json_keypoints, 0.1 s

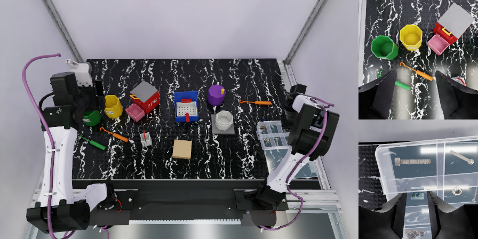R 322 -476 17, 0 -42 -91, -100 -1 1, 27. L 299 326 289, 81 0 -58, 0 -100 0, 61. Camera -176 11 952, 51 1 -86, 0 -100 -1
{"right": {"points": [322.5, -425.4, 126.3, 345.4, -475.4, 17.2, 298.8, -475.8, 17.5]}, "left": {"points": [201.4, 326.4, 358.5, 299.1, 285.7, 288.8, 299.0, 366.7, 288.5]}}

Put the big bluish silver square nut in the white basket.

{"right": {"points": [320.8, -424.6, 126.4, 340.8, -474.4, 17.1, 298.8, -474.7, 17.6]}, "left": {"points": [201.5, 326.4, 358.5, 299.1, 285.3, 288.8, 299.0, 367.1, 288.5]}}
